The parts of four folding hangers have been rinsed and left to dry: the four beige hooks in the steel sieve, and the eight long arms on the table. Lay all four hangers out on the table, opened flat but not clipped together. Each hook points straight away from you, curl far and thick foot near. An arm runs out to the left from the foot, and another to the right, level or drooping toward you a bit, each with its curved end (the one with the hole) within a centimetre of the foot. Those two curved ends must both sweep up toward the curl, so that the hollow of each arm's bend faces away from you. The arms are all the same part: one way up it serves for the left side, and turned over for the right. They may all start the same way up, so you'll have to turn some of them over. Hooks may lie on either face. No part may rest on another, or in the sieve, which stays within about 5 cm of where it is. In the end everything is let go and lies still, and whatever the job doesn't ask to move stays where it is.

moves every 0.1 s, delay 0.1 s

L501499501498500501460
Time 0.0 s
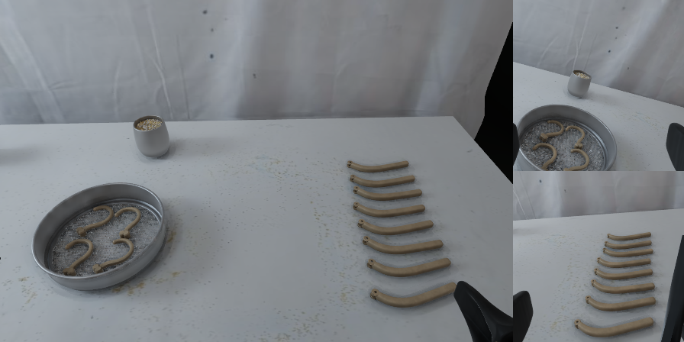C541 R565576299485524596599508513100 L432565300512507599594468491099

L502499502497501503460
L505495509488503511460
L508491515480505517462
L510492526470509526474
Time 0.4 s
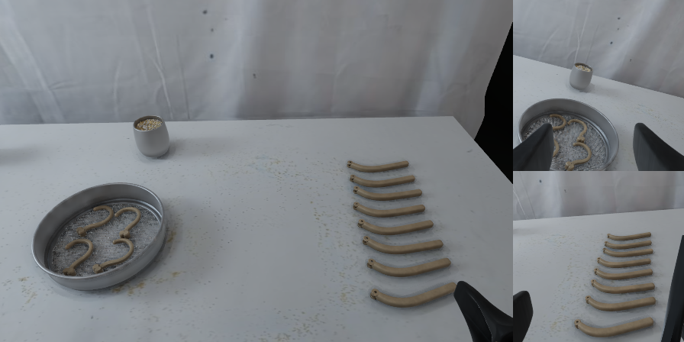C541 R565576299485524596599508513100 L433565301513516598595471492045

L510496535464513531490
L507506543459517532500
L504513548457519531500
L499526550456520528500
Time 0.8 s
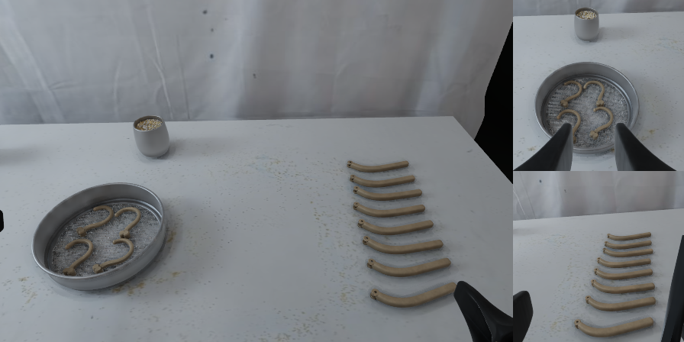C541 R565576299485524596599508513100 L435564315513563576598502482027

L495536551455521526500
L490553548455523523500
L488566545454523520500
L490572533460520514500
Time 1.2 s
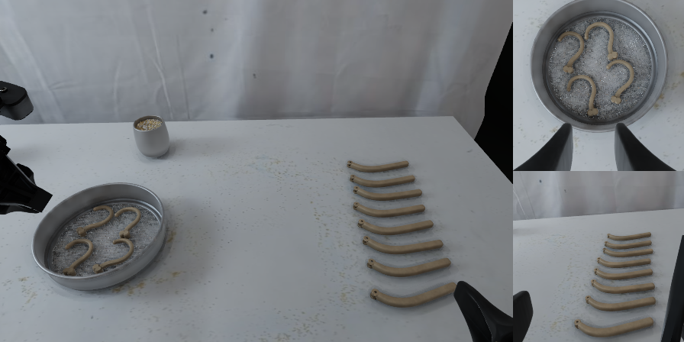C541 R565576299485524596599508513100 L433577331506592538591510459027

L492573522467517510500
L497558510479511505500
L502542504488507502500
L504523501495504500500
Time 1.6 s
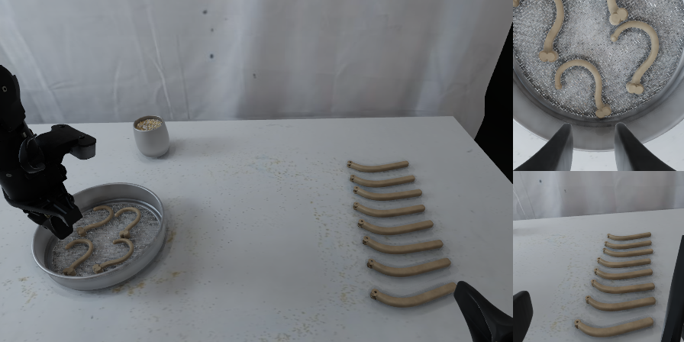C541 R565576299485524596599508513100 L430601337500600501582500443027

L505512502498503500500
L504506502
L503504502
L502503502
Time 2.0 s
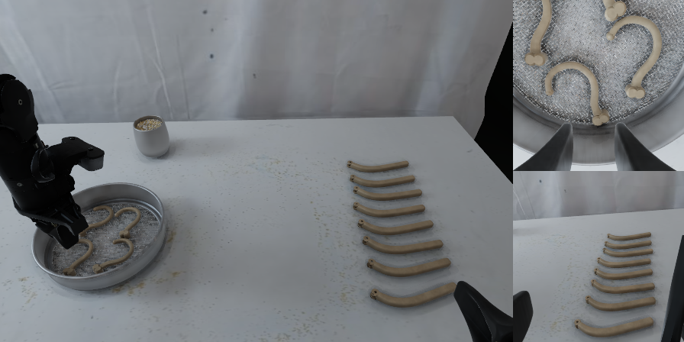C541 R565576299485524596599508513100 L431603337500600500581500442027

L502503502
L502502502
L502501502
L501500502
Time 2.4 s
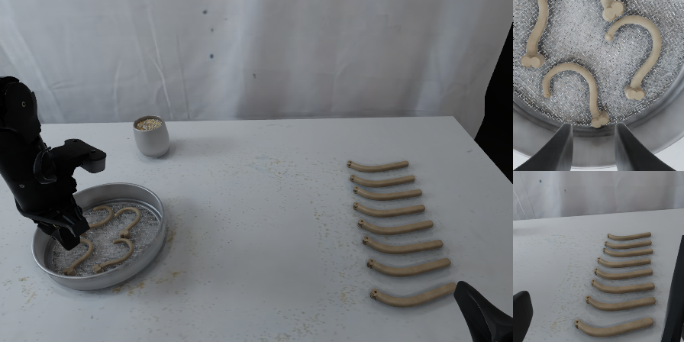C541 R565576299485524596599508513100 L431604337500600499581499441027

hold
hold
hold
hold
R500500500500500499460 L501503501501500500505
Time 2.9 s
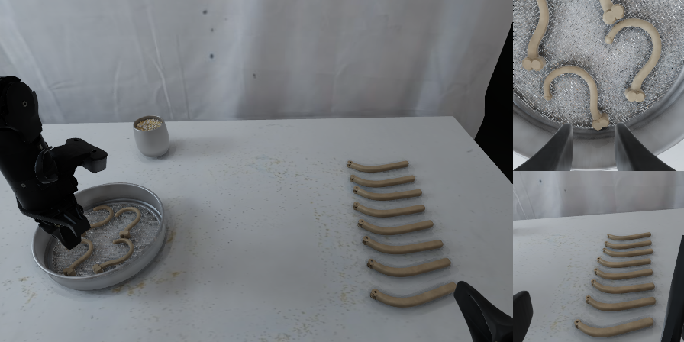C541 R565576299485524596599508513100 L431604338500600499581499441027

R500499500499500499460 L501506503501500500505
R500498501497499496460 L501516502
R499497502495498493463 L501524499498500499500
R498493504491496487476 L501532497
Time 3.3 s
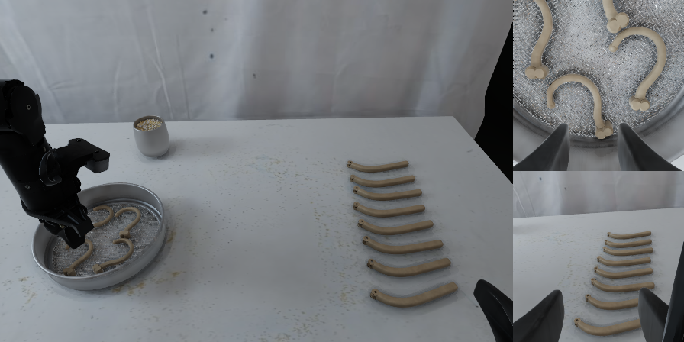C541 R565576299485526595599507514048 L432606339500600501580501440032

R498491506488495482491 L502537495
R498490511484492477500 L502535494
R498491514482489475500 L502531494
R498493519480486474500 L501521494
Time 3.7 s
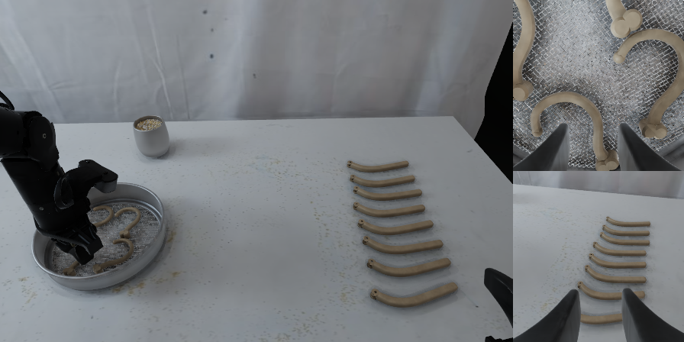C541 R565573301485542590598491520032 L432617339500600500580500440032

R498494522480484475500 L501514494
R498498526479481477500 L501508494
R498501529479480480500 L501508494
R499506531479478482500 L501506495499499500468
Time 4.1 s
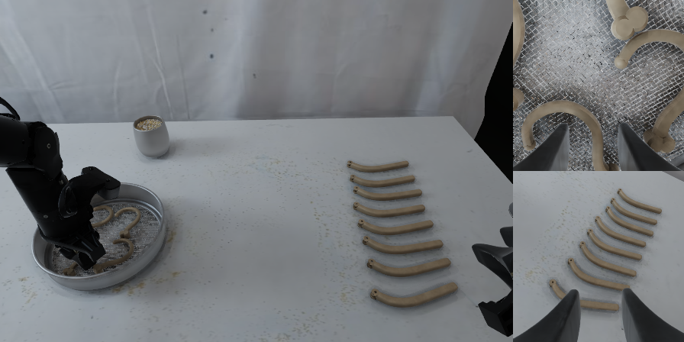C541 R564571309486565575586471542032 L432619339500600500580500440032

R500509532480477484500 L501505495499499500468
R501514534480475486500 L500504495499499500483
R502518534481474489500 L499503495499499500493
R503524534481473491500 L499498495499499500493
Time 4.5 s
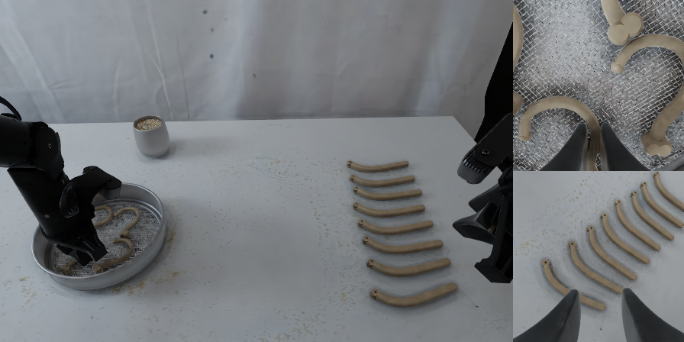C541 R564574320483583553566470569032 L432619340501600501580500439008

R504529533481473494500 L499493495499499500493
R504535533482472497500 L504481498
R505541531483471499500 L508469500500498500493
R504546527485473501500 L525462503
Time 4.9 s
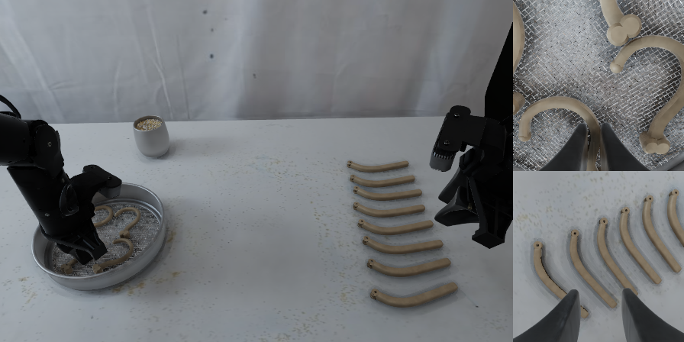C541 R565585332477593528539483590032 L433617340501600501580500440008

R503549522487474503500 L538462504501498500493
R500546515490480505500 L556466500
R498542510492484505500 L566468496500497500493
R497533505495489504500 L573471490500496500493
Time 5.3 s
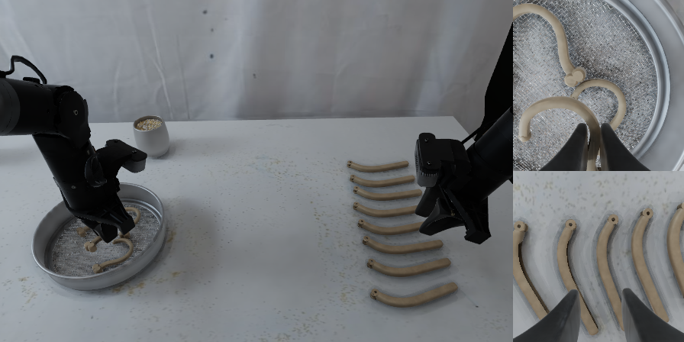C541 R566601340470595508514496599032 L447607343502600503580500440008

R496525502497493503500 L575473485500495499493
R497516501499497502500 L575479478500495499493
R497511502 L574484473499495499493
R497507501 L573492467499495499493
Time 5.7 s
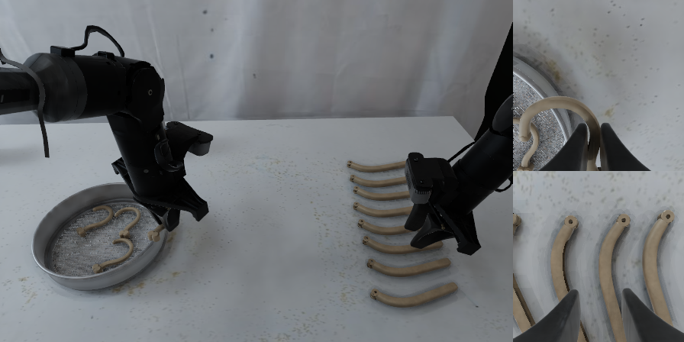C541 R566609341467594503507500600032 L474598339504600505581500442008

R497506499 L573497463499495499493
R497504497 L568507458499496500493
R497503497 L563515456498496501493
R497503497 L547524462497496502493
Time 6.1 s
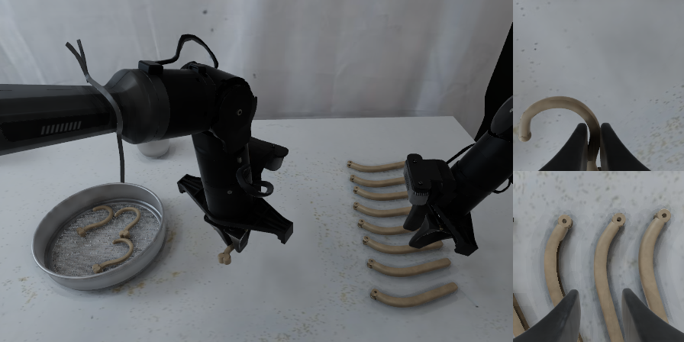C541 R566609341467594504507499600032 L500598327506600505583498444008

R498503497 L534529470497496503493
R498502498 L516527483498497503493
R499502498 L507524493499497502493
L501515499
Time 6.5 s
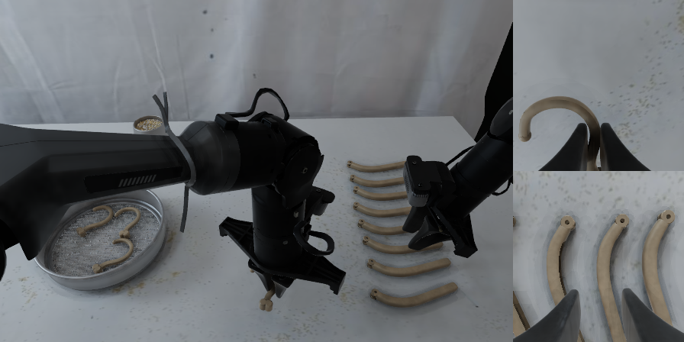C541 R565610341466594503507500600032 L511607317503600500584498446008

L498510500
L496506499
L496504499
L496503499
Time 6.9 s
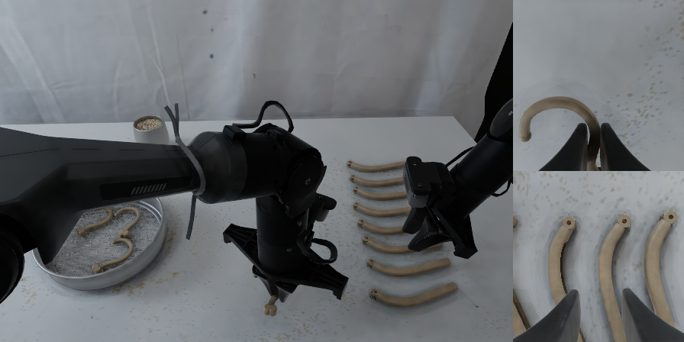C541 R565610341466594502507500600032 L512610317503600501584498446008

L496503499
L496503499
L496502499
L498501499
hold
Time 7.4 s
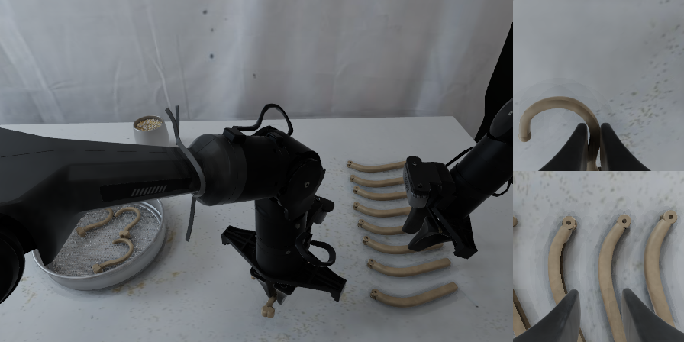C541 R565610341466594503507500600032 L511610317502600501585499447008

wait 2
R498503502 L500501500499499500493
R495506504500500501500 L500502500499498500493
R492513504499501501500 L500506501497493499493
R489519503 L500509501496488498493
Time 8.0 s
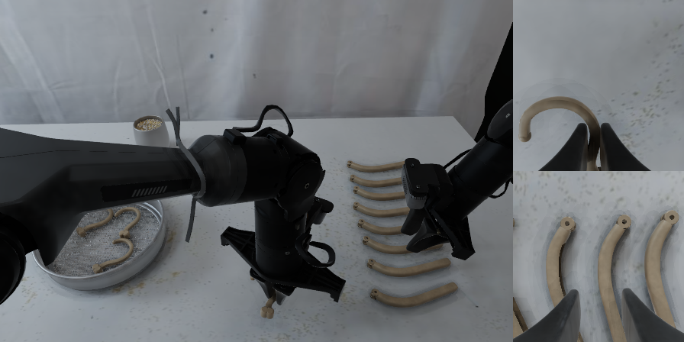C541 R565612341466594502507500600032 L511611317501600500585499448008

R489523502 L500512502495486497493
R490525500499500501500 L501512503495485497493
R494518500 L500511503496488497493
R496511500 L500510502497491498493
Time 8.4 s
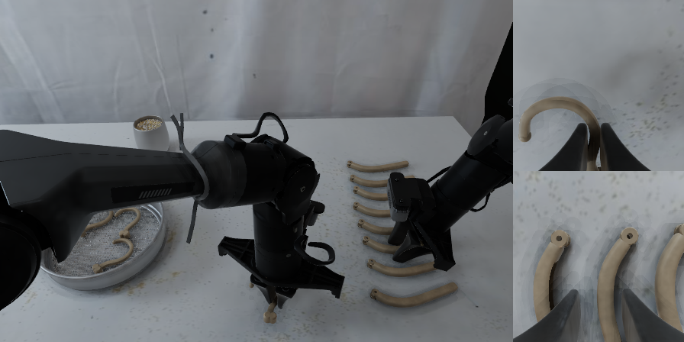C541 R561619341465594501507502600031 L511614317503600497591496459008

R498506500 L501510501498495499493
R500506499 L501511500498497499493
R501505499500500499468 L501510499
R501504499500500499468 L501508500
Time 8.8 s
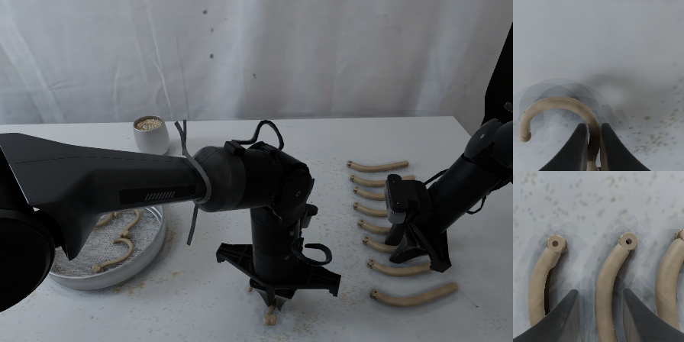C541 R560620342465593503508500600025 L510617318504600496593495464008

R500503497499500500482 L500504500499499499515
R500503495498499500489 L500502500499499499515
R500501495498499500489 L500501500499499499511
R500498495498499500489
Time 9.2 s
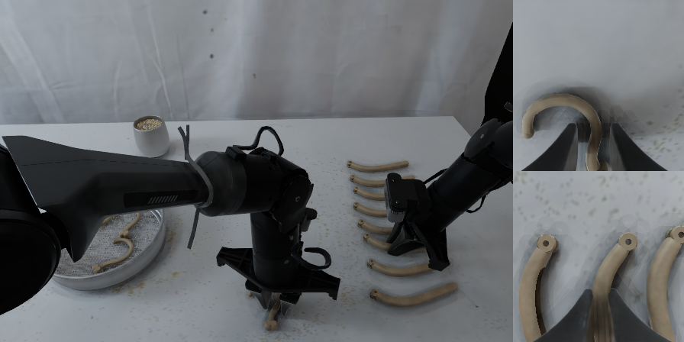C541 R561620343465594504508499600012 L511619318504600496593495464021

R499492495 L500493500
R499485495 L500486501500500499500
R493480490498500499490 L498470504501501497500
R488475488498501498490 L498453509503503495500
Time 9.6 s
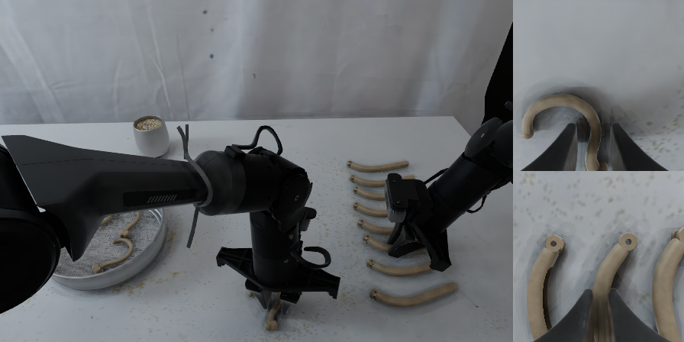C541 R560618342465594502507500600012 L511618318505600496593494465021

R477476485499502497490 L485444521503507494500
R470479481499504497490 L471443531503511493500
R462484474500505497490 L449460542503516494506
R458486471501506497490 L435477548502520494506
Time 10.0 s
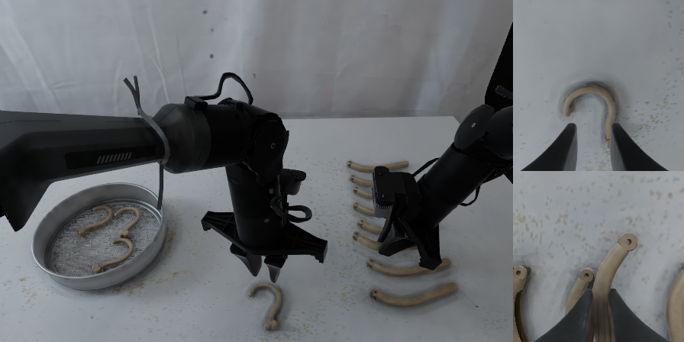C541 R552612336467594502509501600012 L505604325511599498590490458023

R458488467501506497490 L424490551504523494500
R460488465502507498490 L419496549505525494500
R464490462502507498490 L416496543508525493500
R467491460503507499490 L416494539510525493500
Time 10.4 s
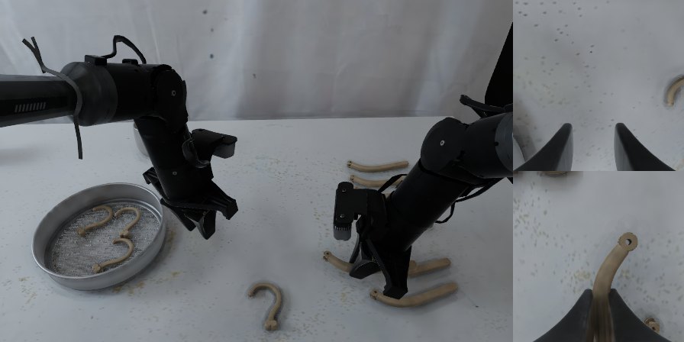C541 R538609324470595503514502599012 L479602341516599497578486439027

R472494461503507500490 L414492532512525493500
R476496464503506501490 L412490527514525493500
R482499471502505501490 L415490519516523494500
R486501478502504501490 L418490514517522495500
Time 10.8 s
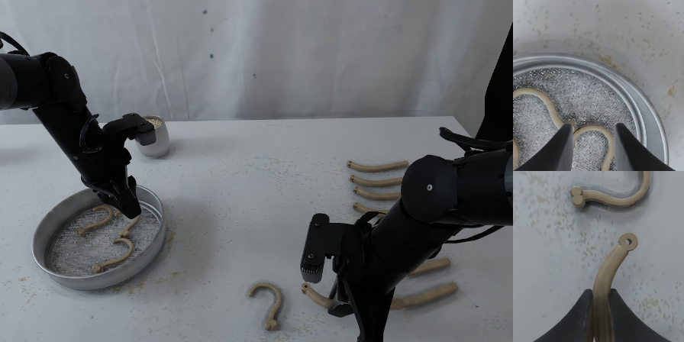C541 R528608309471596505519501598012 L449601351524597503558488420027

R490502486502502501490 L438495509515518497500
R493503492 L456500506512515498500
R495502497 L480506504508509498500
R496501500 L496510504505506498500
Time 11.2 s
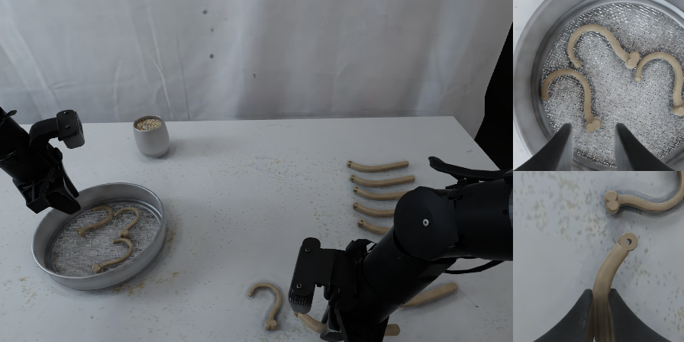C541 R526610303471596506520500598012 L428601354529595512543498410027

R498500502 L503509502502503498500
R498499502500501501490 L504508501
R499499502 L504504500
R499499502 L503502500
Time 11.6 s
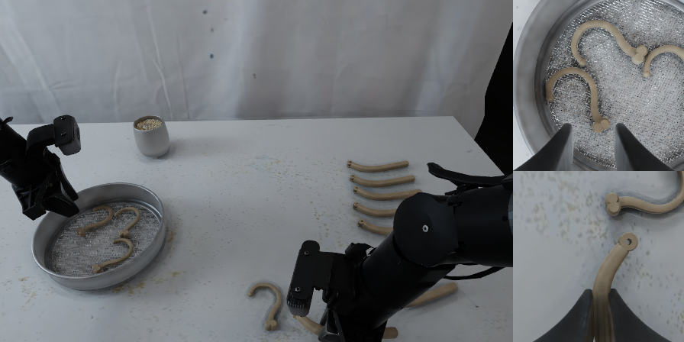C541 R525611303471595507521500598012 L427603355531594514540501408027

L503501500
R499499501 L503501500
L503501500
L503501500
R499499501 L503500500
L502500500
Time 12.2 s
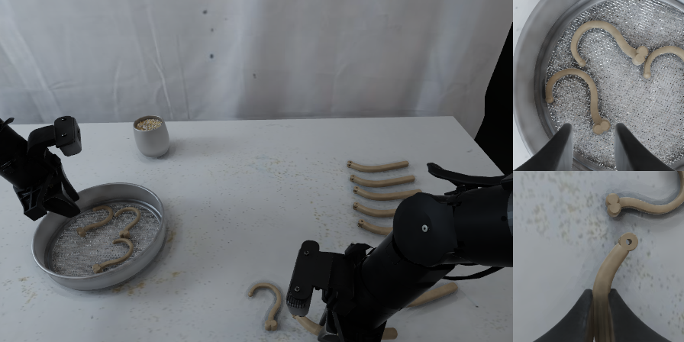C541 R525611303471595506521500598012 L427604355531594514540501408027

hold
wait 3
R499501500 L501501500500500500505
R499502501 L501503500500499500505
R496506501501499500490 L503510501
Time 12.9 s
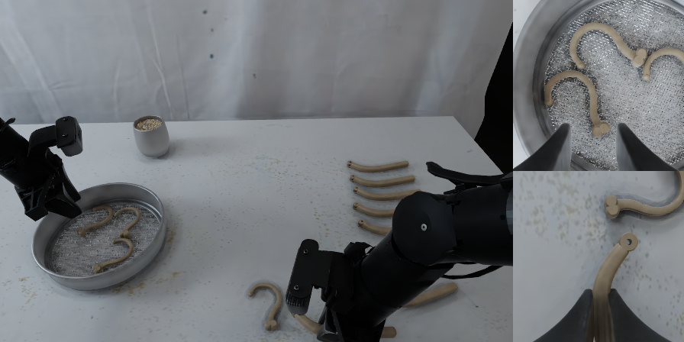C541 R525611303471595506521500598012 L428604355531594514539500408030

R493509502501498501490 L505518501
R493511503501497501490 L508527502
R494512503 L510533502
R496512503 L509532502499499500500
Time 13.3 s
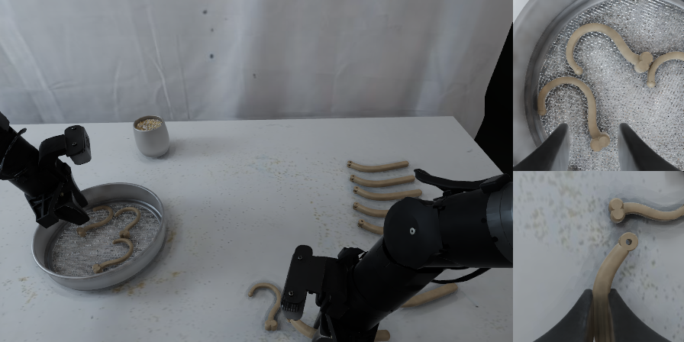C541 R523614303470595505519501598012 L430610355532594514540500408031

R498512503 L508528502
R497508503 L505519501
R496505502501501500490 L503511501
R497503501 L501505500
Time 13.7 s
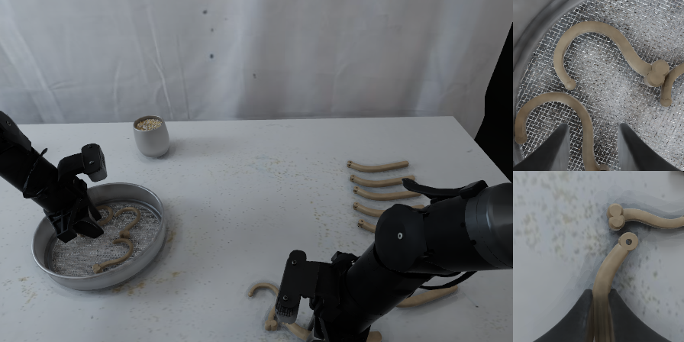C541 R522617304469595505518501598012 L432618356532594513540499408031

R498502501 L500502499
R500502502 L499500499500500500468
R500503502502501500490 L499498500500500500468
R501503501501501500518 L499497500501500500483
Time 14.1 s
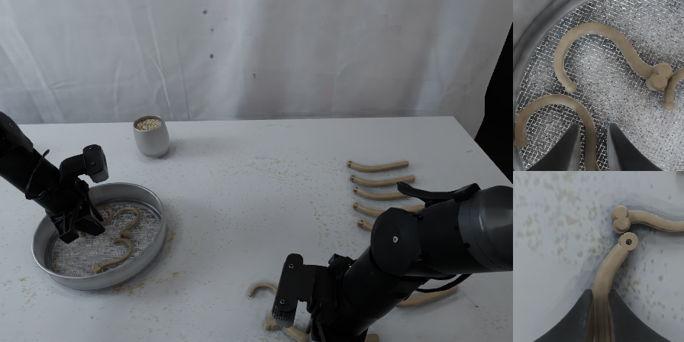C541 R521618304470595505518501598012 L433618356532594514540500409013

R501502500501500500518 L499496501501500500493
R502502499501500500514 L499490502501500500493
R502502499 L499484502501500500493
R503498499 L497468503
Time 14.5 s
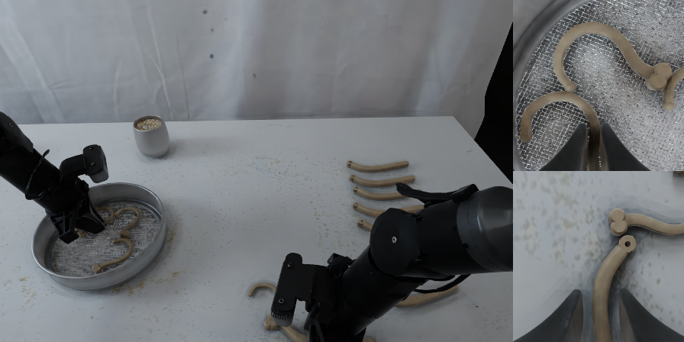C541 R521618304469595506518500598028 L433618356532594514540500408008

R503494499 L496453504502499501493
R504482501 L497445503
R505472504501499501500 L498444500501499502493
R514463507502497500500 L505461505500497503493
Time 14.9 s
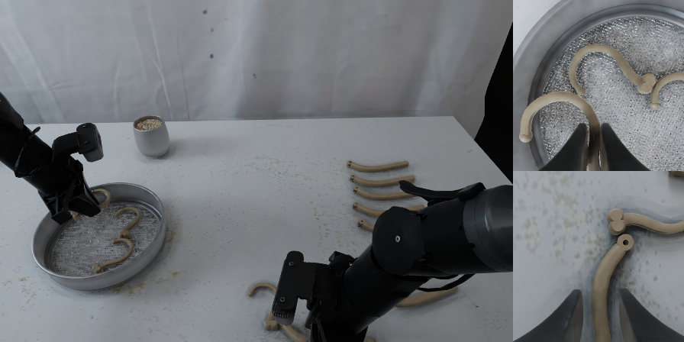C541 R521615304469595506518499598028 L433607358532594515540501408008

R523458511503496498500 L512478511499495503493
R534464517503494493500 L527489525500490503493
R542472523504491489500 L540495536502487503493
R547487529503489487500 L556497541503483502493
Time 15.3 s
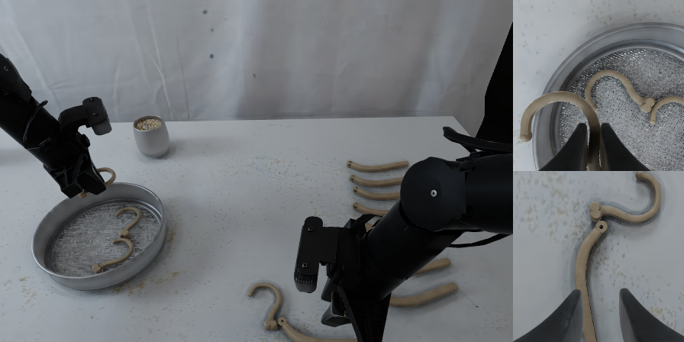C541 R528604309471595507513496599028 L439599363529594517546502411008

R549496532502487486500 L565496543504481501493
R550504532501486487500 L574493542506480498493
R551507530500485487500 L578490539508479496493
R554507528499485487500 L583488532509479493493
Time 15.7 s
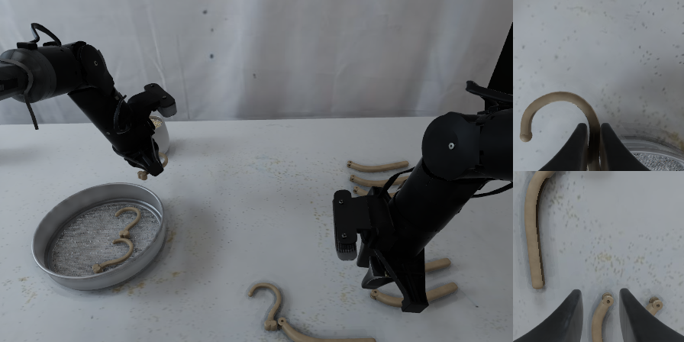C541 R542602320483598507499492600028 L462600376525594524561505421008

R557506527498485487500 L587487527510479491493
R555507522497487488500 L585491518509480489493
R552508518496488490500 L582495512509481487493
R539510511496491492500 L564505508507485489493
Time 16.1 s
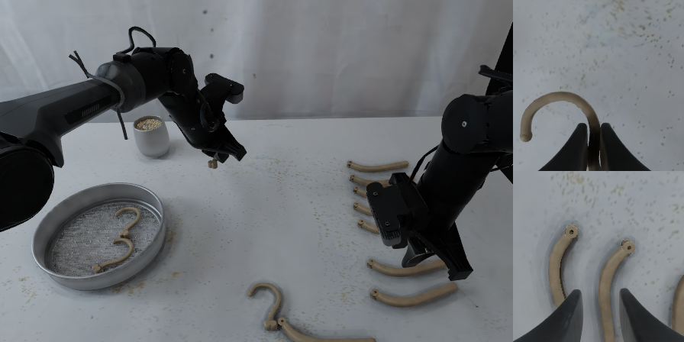C541 R559605329494600504483495598028 L491599383526589537577504436008

R529511506497494494500 L548513507505488491493
R517510502498496497500 L526516507504493495493
R510509501 L510516508503495497493
R506506501 L500508509503497498493
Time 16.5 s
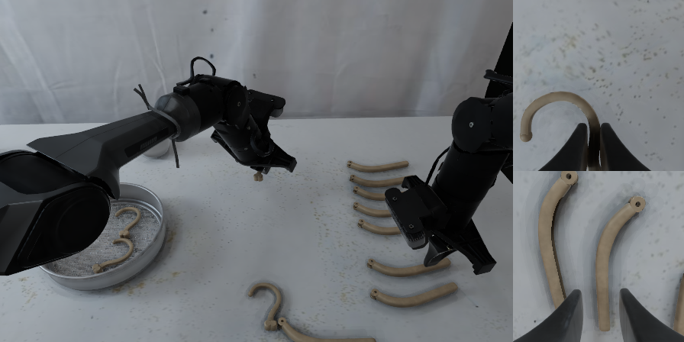C541 R567609331499600500476500597028 L508606382529586542583499444008

R504504501 L497502507503498499493
R504502500 L497499506503498500493
R504502499 L496496506503498500493
R504502499 L496494506503498500493
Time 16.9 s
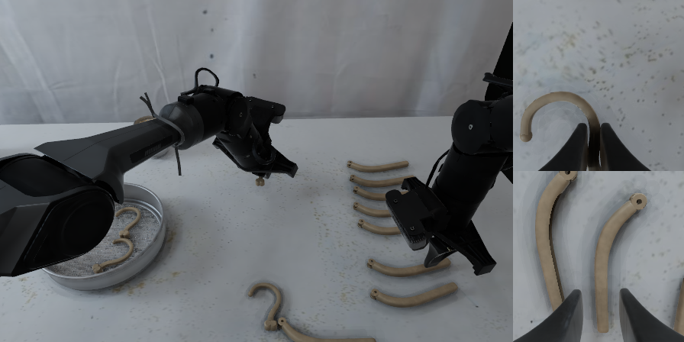C541 R567609332499600500475499597028 L508609383529585543584499445008

R504502499 L496495506
R503502499 L496493506
R502501499 L497493505
L498494503
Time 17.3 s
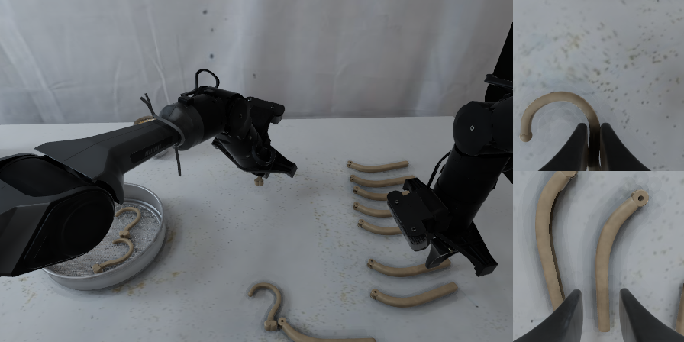C541 R568610332499600500476499597028 L508609384529585544584500446008

L499495502
L500495501
L500496501
L500497501
